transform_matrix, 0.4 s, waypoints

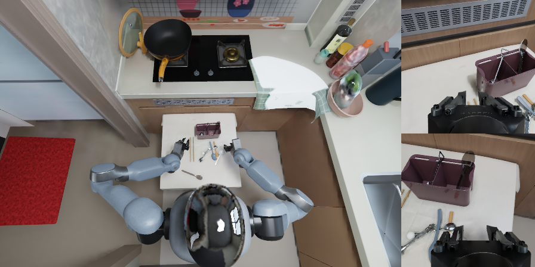R 452 -181 139, 51 13 -85, 23 -97 -1, 42. L 490 107 172, 70 -25 -67, -35 -94 -1, 23. Camera 64 31 1416, 35 -2 -94, -3 -100 1
right matrix: 0.827 0.235 0.511 0.452 0.195 -0.972 0.131 -0.181 0.527 -0.008 -0.850 0.139; gripper: 0.042
left matrix: 0.624 -0.347 0.700 0.490 -0.235 -0.938 -0.255 0.107 0.745 -0.006 -0.667 0.172; gripper: 0.023

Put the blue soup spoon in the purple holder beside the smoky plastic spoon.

right matrix: 0.973 0.216 0.085 0.474 0.215 -0.976 0.018 -0.094 0.087 0.001 -0.996 0.090; gripper: 0.029
left matrix: 0.621 -0.445 0.646 0.446 -0.308 -0.896 -0.320 0.257 0.721 0.000 -0.693 0.192; gripper: 0.024
